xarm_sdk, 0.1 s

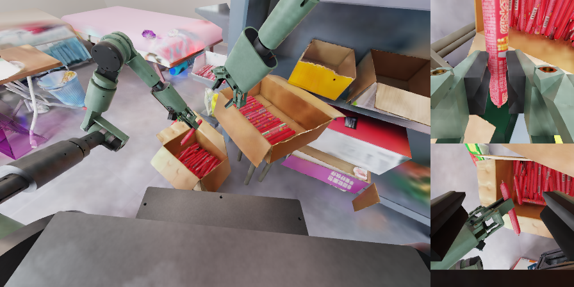R 519 20 598, 35 40 -85, -56 -63 -53, 59. L 535 135 442, 4 -46 -89, 46 80 -39, 13. Base. Head 5 52. Camera 108 5 876, 61 6 -79, 9 -100 0
right.set_servo_cartesian([519.1, 19.9, 598.4, -147.7, 0.2, -41.3])
right.set_gripper_position(670)
left.set_servo_cartesian([535.4, 135.4, 441.5, -156.2, 14.3, 156.2])
left.set_gripper_position(142)
base.move(0.0, 0.0, 0.0)
head.move(5.0, 51.9)

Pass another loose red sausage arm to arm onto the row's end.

right.set_servo_cartesian([519.6, 43.6, 592.7, -143.7, 0.3, -39.1])
right.set_gripper_position(664)
left.set_servo_cartesian([531.0, 125.3, 492.7, -148.1, 15.1, 155.7])
left.set_gripper_position(0)
head.move(4.9, 51.8)
